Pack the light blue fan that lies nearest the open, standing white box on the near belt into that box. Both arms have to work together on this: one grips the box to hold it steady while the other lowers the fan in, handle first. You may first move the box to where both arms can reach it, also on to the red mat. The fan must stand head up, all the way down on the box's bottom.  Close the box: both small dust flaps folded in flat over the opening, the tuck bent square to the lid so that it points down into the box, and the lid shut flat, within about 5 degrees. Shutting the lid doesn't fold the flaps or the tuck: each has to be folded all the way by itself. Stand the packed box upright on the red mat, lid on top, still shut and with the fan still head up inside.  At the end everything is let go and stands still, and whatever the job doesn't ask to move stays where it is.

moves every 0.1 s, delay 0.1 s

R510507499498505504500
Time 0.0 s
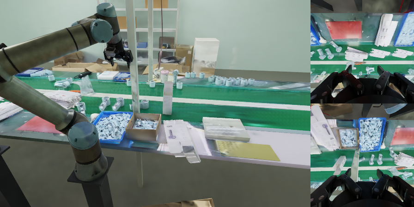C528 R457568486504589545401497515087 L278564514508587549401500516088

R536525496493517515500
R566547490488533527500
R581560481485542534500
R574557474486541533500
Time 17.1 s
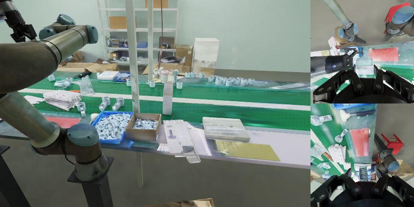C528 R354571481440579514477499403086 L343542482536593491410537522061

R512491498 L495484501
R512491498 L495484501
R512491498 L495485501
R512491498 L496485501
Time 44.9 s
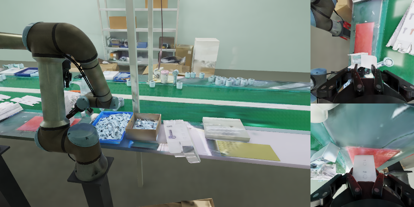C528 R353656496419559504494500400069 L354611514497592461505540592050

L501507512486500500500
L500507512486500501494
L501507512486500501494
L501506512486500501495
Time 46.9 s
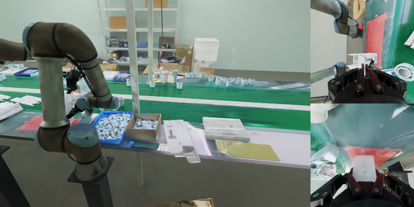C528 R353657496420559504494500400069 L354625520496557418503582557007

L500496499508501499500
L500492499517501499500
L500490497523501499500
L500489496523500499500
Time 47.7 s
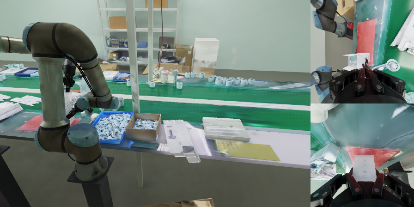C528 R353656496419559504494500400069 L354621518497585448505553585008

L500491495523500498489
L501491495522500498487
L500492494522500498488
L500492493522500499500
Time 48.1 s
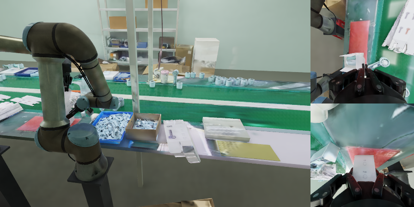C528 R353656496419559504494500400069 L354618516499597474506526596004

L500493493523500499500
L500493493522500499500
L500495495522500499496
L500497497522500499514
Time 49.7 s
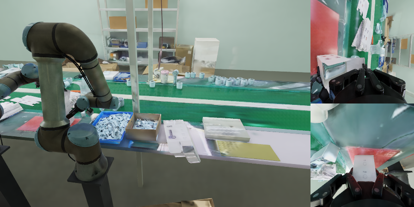C528 R353657496419559504494500400069 L354616513504564577504423563008

L500500499514500499489
L500500500506500499486
L501499500500500500505
L500501499500500500518
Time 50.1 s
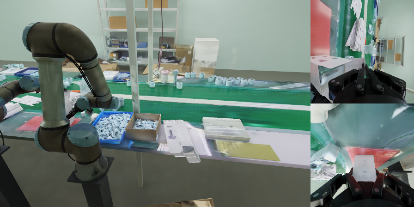C528 R353657496420559504494500400069 L354616513505550586503413550005

L500498494500500500516
L500494490
L500486482
L500481477
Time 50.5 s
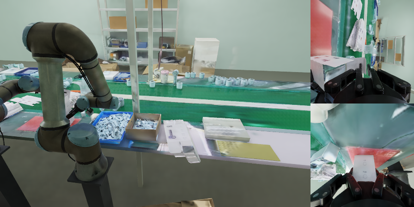C528 R353657496419559504494500400069 L353615511505550586503413550022

L500485483
L500493493
hold
hold
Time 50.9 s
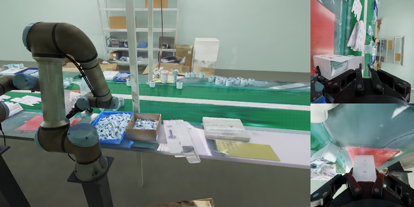C528 R353657496419559504494500400069 L353611506505550586503413550022

L500500499496494497500
L499501497492488494500
L499502496489483491500
L499503496490483491500
L499502496490483490500
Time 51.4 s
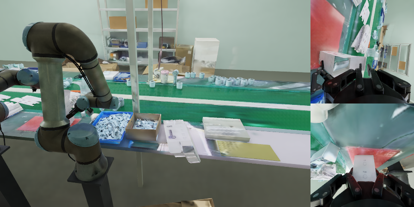C528 R353657496419559504494500400069 L353611505497558581488419557022

L499502495490483491500
L499502495490483491500
L499503495490483491500
L499503496490483491500
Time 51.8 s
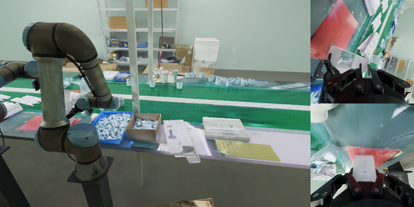C528 R353656496419559504494500400069 L353612503488569571466429562022

L499502496490483491500
L500502495490483491500
L499502495490483490500
L499502495489483490500
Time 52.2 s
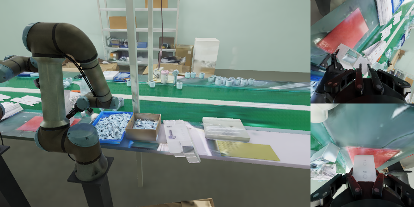C528 R353656496419559504494500400069 L352613501482579558445443561022

L499502495489483491500
L500502495490483491500
L500503495490483491500
L500502496490483491517
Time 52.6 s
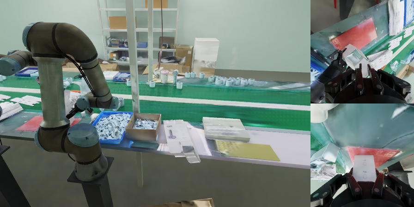C528 R353656496419559504494500400069 L352614499481588543426458553022

L500502495490483491517
L500502495490483491532
L500502495490483491519
L501502496490483490531
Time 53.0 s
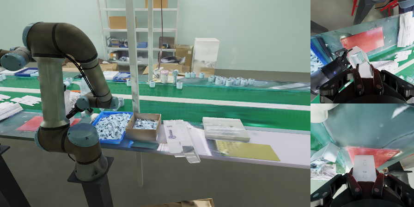C528 R353656496419559504494500400069 L352615498484595527412474540046

L501501495490483490519
L501502495490483491532
L501501495489483491519
L501502496490483491515
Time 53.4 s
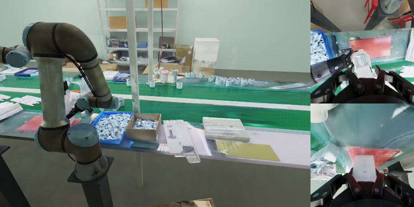C528 R353656496419559504494500400069 L352615496492599512403489522079

L500501496490483490500
L501507497494489494500
L500513499497496498500
L500517500
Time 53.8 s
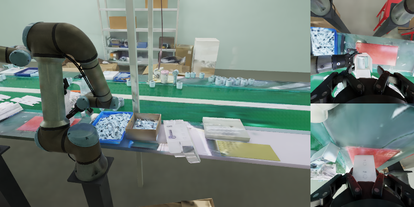C528 R353656496419559504494500400069 L352617494500600500400500505088

L500517500
L500517500
L500517500
L500517500
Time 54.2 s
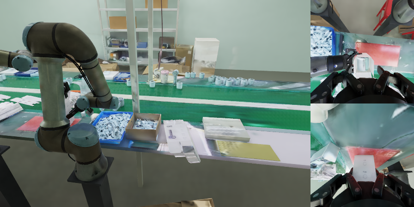C528 R353656496419559504494500400069 L352623495500600500400500506088

L500513500500500500487
L500510500500500500487
L500505500500500500470
L501503500500500500482
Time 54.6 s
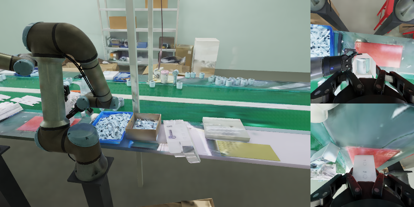C528 R353656496419559504494500400069 L352627495500600500400500506074

L501501500500500500462
L501501499500500500478
L502501499500500500460
L502501499500500500475
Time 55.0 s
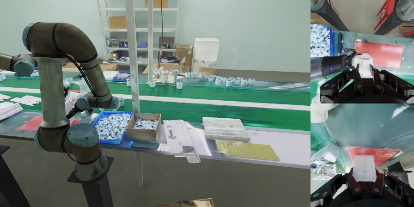C528 R353657496419559504494500400069 L353628494500600500400500506036

L501502500500500500468
L501502500500500500484
L500503500500500500489
L500502500
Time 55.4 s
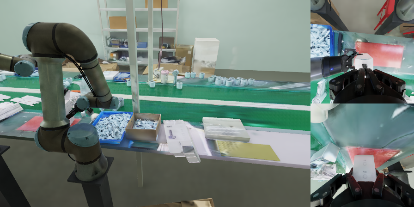C528 R353657496419559504494500400069 L353628494500600500400500506002

hold
hold
L500484500
L500466501
L501459509
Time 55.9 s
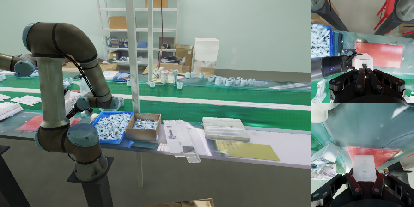C528 R353656496419559504494500400069 L353626494500600500400500506002

L501466516
L501472520
L501472520
L501470533
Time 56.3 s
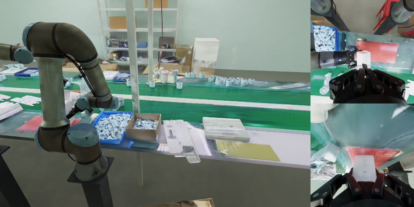C528 R353656496419559504494500400069 L353613500500600500400500506002

L502468546
L501479534
L501491514
hold
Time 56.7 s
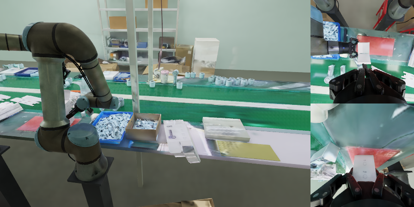C528 R353656496419559504494500400069 L354604512500600500400500506002

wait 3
L500504504
L500508508
L500512512
L500513512
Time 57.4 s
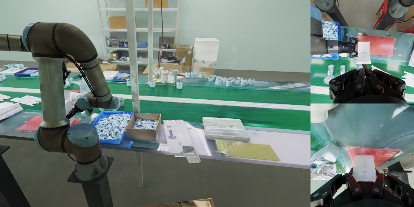C528 R353656496419559504494500400069 L354605514500600500400500506002

L500513512
L500512512
L500512512
L500514508
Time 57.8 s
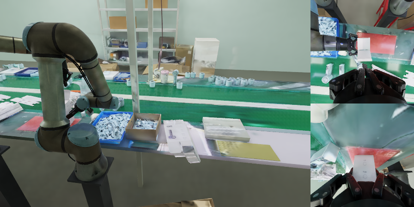C528 R353656496419559504494500400069 L354609518500600500400500506002

L500516504
L500517501
L500518501
L500517501
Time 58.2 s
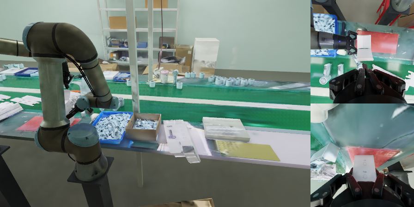C528 R353656496419559504494500400069 L355615520500600500400500506002

L499518500
L499513500
L499507494
L499502489
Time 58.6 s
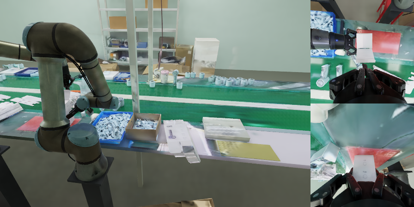C528 R353656496419559504494500400069 L354620520500600500400500506002

L499500488
L499497488
L499495487
L499494484
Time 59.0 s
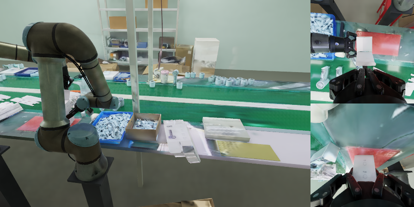C528 R353656496419559504494500400069 L354620515500600500400500506002

L498495484
L498495484
L498495485
L499498485
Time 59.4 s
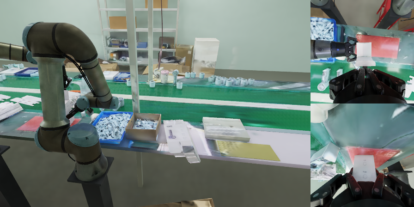C528 R353656496419559504494500400069 L354618510500600500400500506002

L499502485
L499505484
L499506485
L499506485
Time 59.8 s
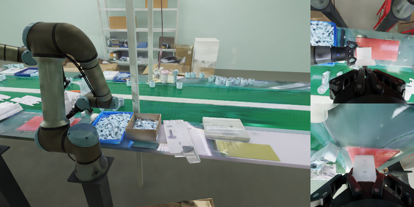C528 R353656496419559504494500400069 L354618504500600500400500506002

L499507487
L499509487
L499511488
L499511488
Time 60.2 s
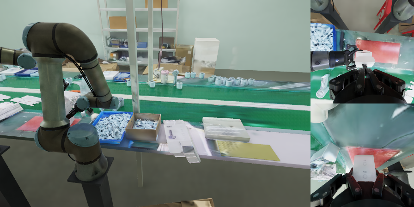C528 R353656496419559504494500400069 L353621499500600500400500506002

L499511489
L499511488
L499509491
L500506494
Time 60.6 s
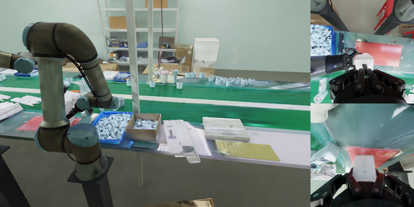C528 R353656496419559504494500400069 L353625495500600500400500506002

L500505497
L500505497
L499506498
L499505499
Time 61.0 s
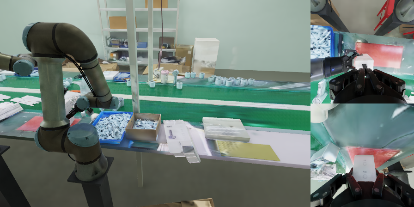C528 R353656496419559504494500400069 L353627493500600500400500506002

L499505500
L500503500
L500502500
R500500500500500500519 L500497500
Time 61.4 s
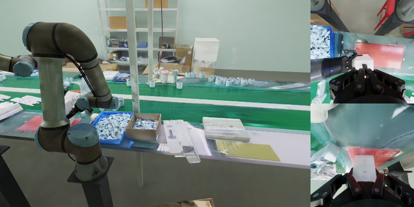C528 R353656496419559504494500400069 L353628493500600500400500506002

R500500500500500500519 L499492500
R500500500500500500519 L499486501
R500500500500500500513 L498483502
L497483502
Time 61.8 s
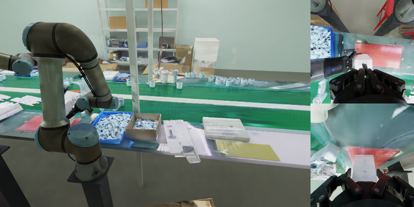C528 R353656496419559504494500400087 L353626493500600500400500506002

L497487502
R513490499 L489479506
R525480499 L482469510
R540469499 L471459516
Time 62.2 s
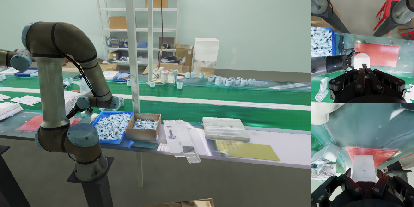C528 R355655495419559504494499400088 L350619494500600500400500506002

R544466499 L467459519
R530476499 L476474514
R512490500 L490489506
hold
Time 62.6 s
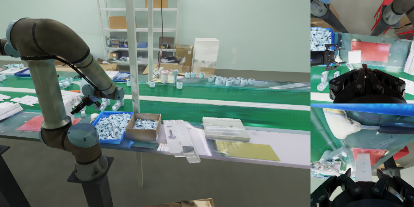C528 R368645495419559505494500400088 L341607500500600500400500506002

hold
hold
hold
hold
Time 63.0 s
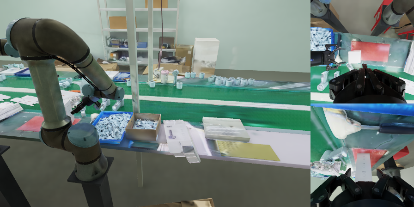C528 R368645495419559505494500400088 L341607500500600500400500506002

hold
hold
hold
hold
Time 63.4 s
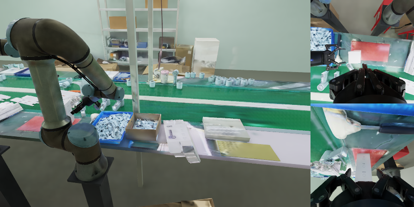C528 R368645495419559505494500400088 L341607500500600500400500506002

hold
hold
hold
hold
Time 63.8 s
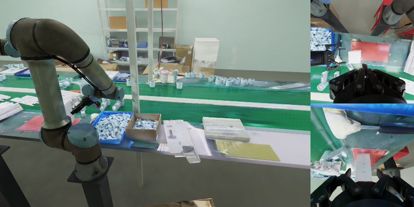C528 R368645495419559504494500400088 L341607500500600500400500506002

done
